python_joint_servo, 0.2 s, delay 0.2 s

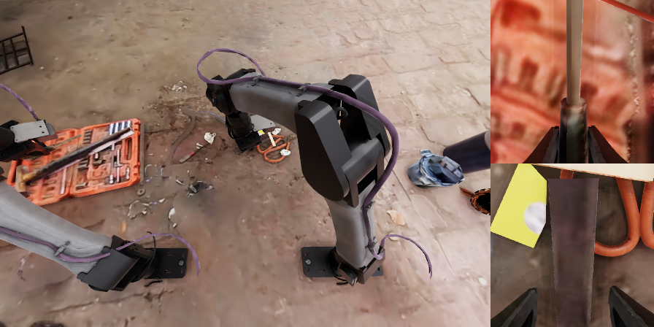R joints 38 131 102 -64 10 104, 351 -12 29, 6 -16 -99, -91 -42 1, 51. L joints 52 138 120 -65 8 111, 318 631 51, 17 1 -99, -84 -52 -15, 19. Camera 60 -1 554, 38 0 -92, -1 -100 0
right.servo_j([0.659, 2.279, 1.773, -1.111, 0.169, 1.808])
right.gripper.move(0.051)
left.servo_j([0.915, 2.409, 2.090, -1.138, 0.134, 1.934])
left.gripper.move(0.019)

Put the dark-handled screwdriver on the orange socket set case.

right.servo_j([0.646, 2.294, 1.737, -1.064, 0.170, 1.793])
right.gripper.move(0.050)
left.servo_j([0.914, 2.393, 2.056, -1.100, 0.132, 1.933])
left.gripper.move(0.000)
